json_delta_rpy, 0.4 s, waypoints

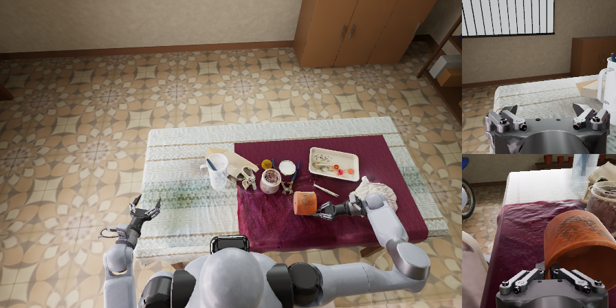R 342 -398 50, 11 84 -53, 99 -13 -1, 9. L 420 336 192, 93 -24 -28, -25 -97 1, 90. Camera -97 5 1281, 55 -3 -83, -7 -100 0

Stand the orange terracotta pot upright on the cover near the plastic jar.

{"right": {"position": {"x": 1.4, "y": -1.1, "z": -0.3}, "rotation": {"roll": 0.0, "pitch": 0.0, "yaw": -0.3}, "grip": 0.00}}
